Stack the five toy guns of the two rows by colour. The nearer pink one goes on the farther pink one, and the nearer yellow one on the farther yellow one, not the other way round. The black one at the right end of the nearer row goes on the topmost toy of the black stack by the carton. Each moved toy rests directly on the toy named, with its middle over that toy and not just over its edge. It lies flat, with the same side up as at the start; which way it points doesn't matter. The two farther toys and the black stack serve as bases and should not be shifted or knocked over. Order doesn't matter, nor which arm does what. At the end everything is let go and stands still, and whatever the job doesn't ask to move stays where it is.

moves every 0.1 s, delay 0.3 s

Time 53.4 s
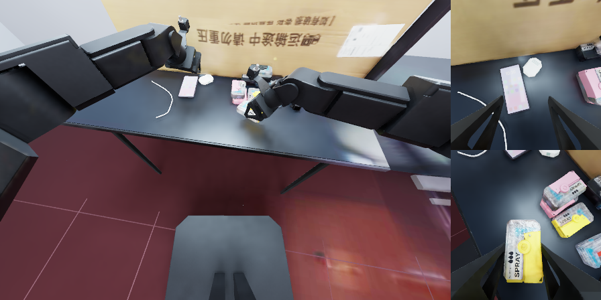C560 R522589340457583537567502574056e612538290 L466579384518579558595500470074e409531297

R504492525502518502490
R506492527502518501490
R504492526501518501490
R505492526501519501490
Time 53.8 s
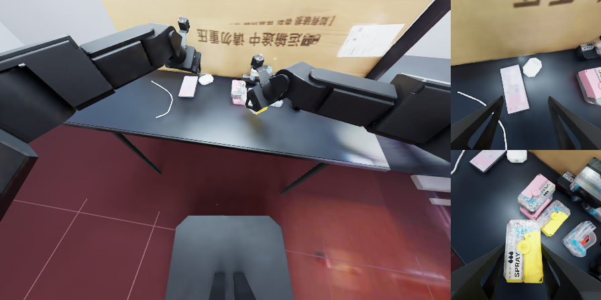C560 R525587349468582548584501554056e607539293 L466579384518579558595500470074e409531297

R506492527502518501490
R506492527502518500490
R507493527502519500490
R505490529502519501490
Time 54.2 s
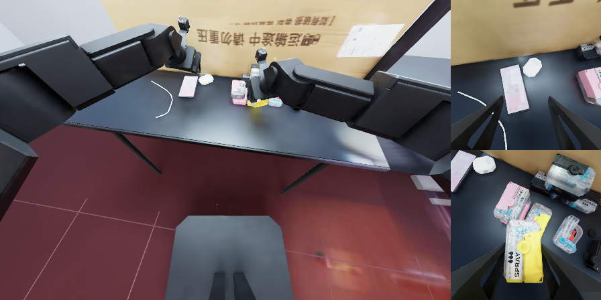C560 R527588358483582554596501529056e600541297 L466579384518579558595500470074e409531297

R506487530503518501490
R508485530503518501490
R506495522503513501490
R503502515503507500490
